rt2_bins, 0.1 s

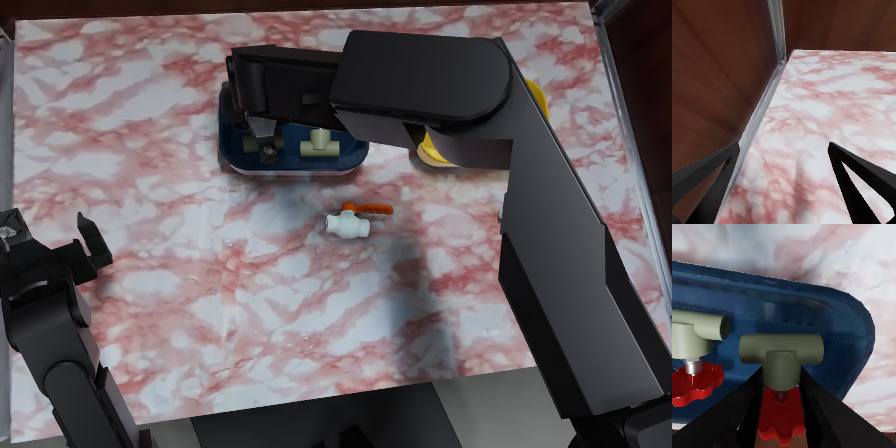R 669 -89 49, 0 1 -100, 24 97 1, 36. L 599 257 117, 82 6 -57, -1 -99 -12, 99. Base. Camera 349 13 791, 15 -19 -97, -41 -90 12

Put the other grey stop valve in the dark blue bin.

0 127 127 126 128 129 127 255 128 128 128 128 128 128 3 128 128 128
